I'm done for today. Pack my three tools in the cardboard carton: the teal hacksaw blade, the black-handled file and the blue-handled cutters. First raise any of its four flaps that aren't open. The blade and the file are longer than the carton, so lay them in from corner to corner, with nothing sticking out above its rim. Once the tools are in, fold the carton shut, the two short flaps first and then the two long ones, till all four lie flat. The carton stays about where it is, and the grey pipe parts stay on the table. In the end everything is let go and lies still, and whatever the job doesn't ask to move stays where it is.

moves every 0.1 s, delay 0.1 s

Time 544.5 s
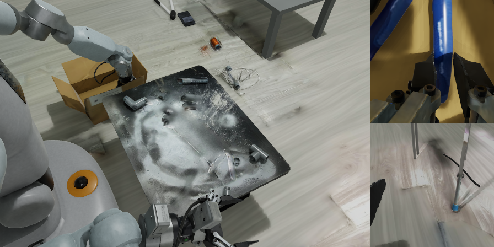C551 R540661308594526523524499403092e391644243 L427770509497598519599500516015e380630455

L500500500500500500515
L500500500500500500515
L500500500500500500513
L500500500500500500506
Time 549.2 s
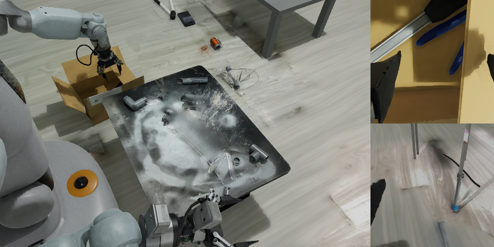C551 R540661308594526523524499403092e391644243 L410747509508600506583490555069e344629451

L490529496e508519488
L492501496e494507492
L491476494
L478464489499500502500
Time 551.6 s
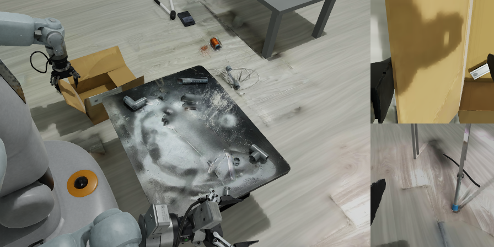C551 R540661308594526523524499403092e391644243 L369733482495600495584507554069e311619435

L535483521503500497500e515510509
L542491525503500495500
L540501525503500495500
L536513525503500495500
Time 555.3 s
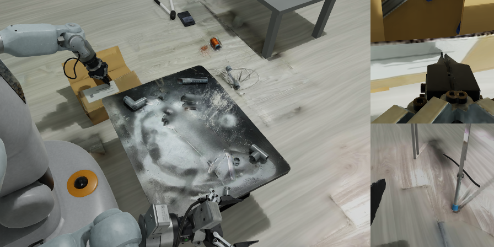C551 R540661308594526523524499403092e391644243 L409744496529595508578471555000e325637432

L491531505
L493504503500499500500
L490480504501498499500
L476473513505496496500
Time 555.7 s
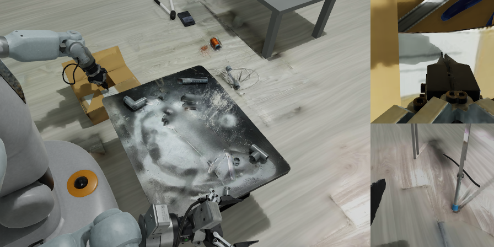C551 R540661308594526523524499403092e391644243 L404745498530595510576470557000e322637429

L462480516507494493500
L446489516508492492500e460486470
L442489518509491491500e463488465
L437489519509490490500
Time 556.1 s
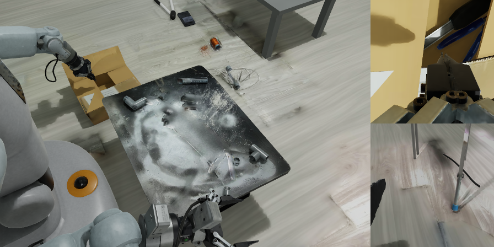C551 R540661308594526523524499403092e391644243 L384739506540588526564453561000e309631420

L435488521509490489500
L432490522509490489500
L430491522508490489500
L432492522508491489500
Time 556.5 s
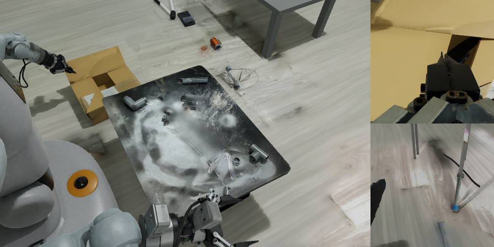C551 R540661308594526523524499403092e391644243 L359734515550575543546435560000e302628409

L434493523508491488500
L458508524505493492500
L481521525502495496500
L509524524e524512531
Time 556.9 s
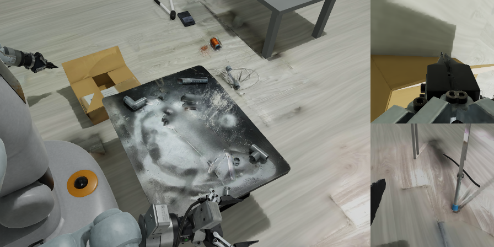C551 R540661308594526523524499403092e391644243 L346737524554566552534426558000e305631411

L514526521e525510531
L513524515
L511521512
L508503502
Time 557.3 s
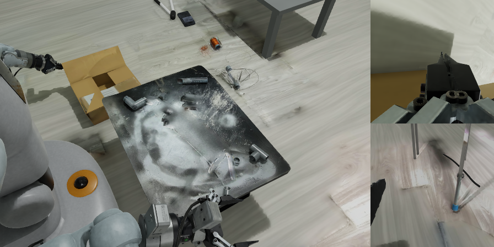C551 R540661308594526523524499403092e391644243 L351745530554566552534426558000e311634418

L508487492
L510478485e473480486
L514475483e474478486
L518475478
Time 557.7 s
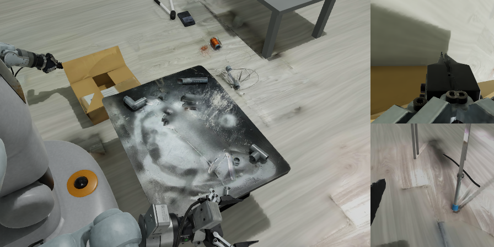C551 R540661308594526523524499403092e391644243 L353738526553567552534427559000e306631415

L522474475
L525481468
L526486465
L527496462e494506468
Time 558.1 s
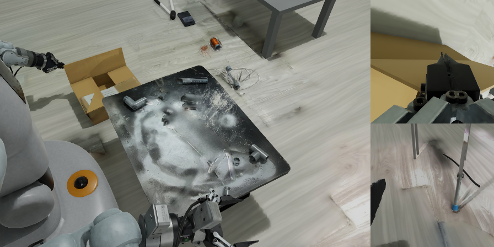C551 R540661308594526523524499403092e391644243 L362731513553567552534427559000e299626404

L526503462e498511468
L524513466
L522520469
L516529473
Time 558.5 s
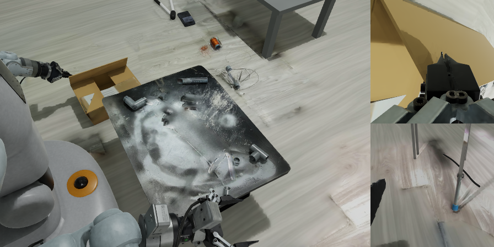C551 R540661308594526523524499403092e391644243 L370736501553566553534426558000e299630396

L513533478
L506531487
L502528492
L500507497
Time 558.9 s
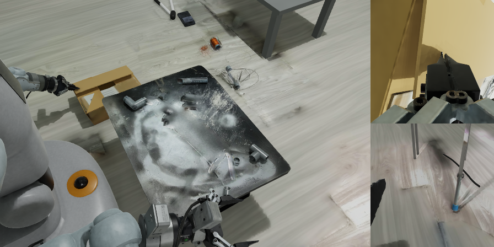C551 R540661308594526523524499403092e391644243 L374747495554566552534426558000e302634394

L500490498
L501481501
L502481502
L502489501
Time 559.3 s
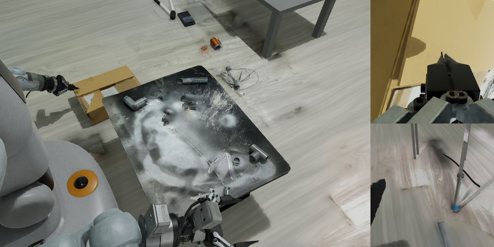C551 R540661308594526523524499403092e391644243 L374742495554566552534427559000e302634393

L501496501
hold
hold
L499483500500500500540
L499466501500500500540
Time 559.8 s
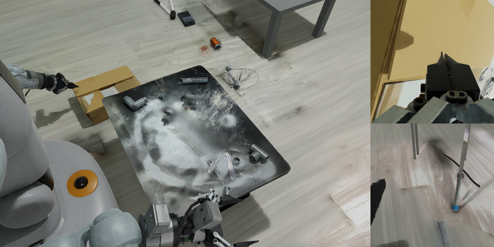C551 R540661308594526523524499403092e391644243 L373740494554567552534427559005e299630393

L493455504498500503540
L486453506495501506540
L476460509492501510540
L469469510490501512540e490476511
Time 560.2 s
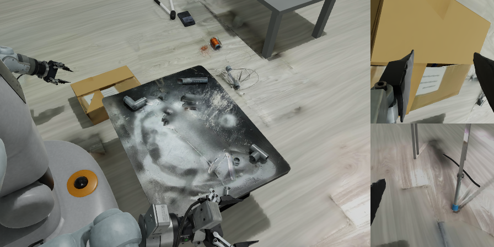C551 R540661308594526523524499403092e391644243 L366723496547576546540436565063e293620394

L468474511489501512529e495485510
L468476512490500511515
L473478512492500510506
L474483508492500509500e502500509
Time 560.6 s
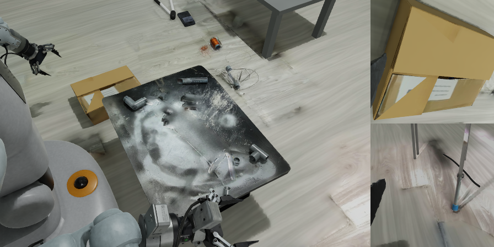C551 R540661308594526523524499403092e391644243 L353714499534589532549455574091e290613399

L484491506496500505500e504508501
L496496505
hold
hold
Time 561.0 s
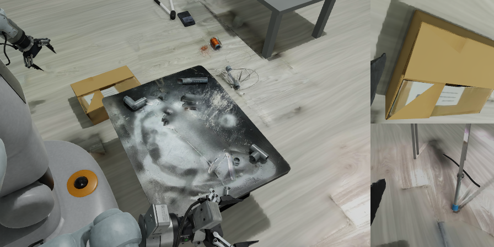C551 R540661308594526523524499403092e391644243 L349712501530591529551460576091e291612401

hold
hold
hold
hold
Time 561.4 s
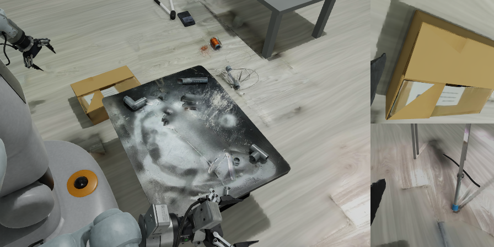C551 R540661308594526523524499403092e391644243 L349712500530591529551460576091e291612401

hold
hold
hold
hold
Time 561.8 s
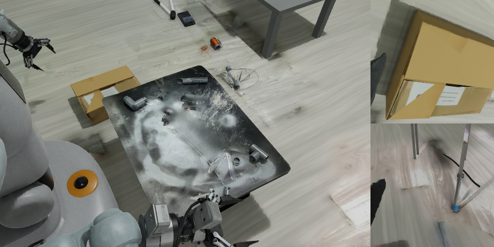C551 R540661308594526523524499403092e391644243 L349712500530591529551460576091e291612401

hold
hold
hold
hold
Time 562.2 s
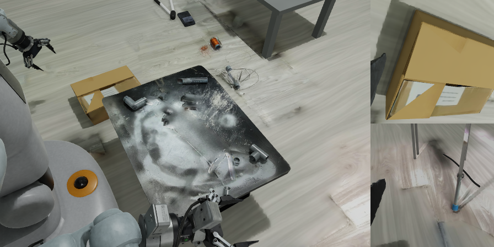C551 R540661308594526523524499403092e391644243 L349712501530591529551460576091e291613401

done
